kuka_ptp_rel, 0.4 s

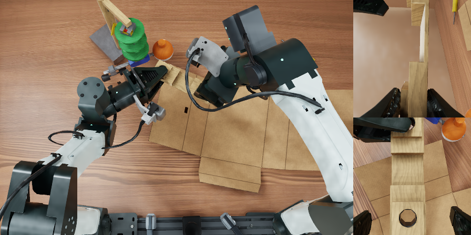R joints 27 94 99 -68 -19 -31, 318 -38 263, 25 50 -83, 88 -47 -2, 75. L joints -9 89 33 53 51 91, 361 66 218, 53 -85 -5, -2 5 -100, 18. Camera 20 2 890, 32 4 -95, -1 -100 -5

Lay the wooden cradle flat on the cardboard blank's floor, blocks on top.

R: PTP_REL {A1 1.40, A2 0.87, A3 -3.88, A4 5.43, A5 0.44, A6 1.63}
R: GRIP(73.5)
L: GRIP(0.0)
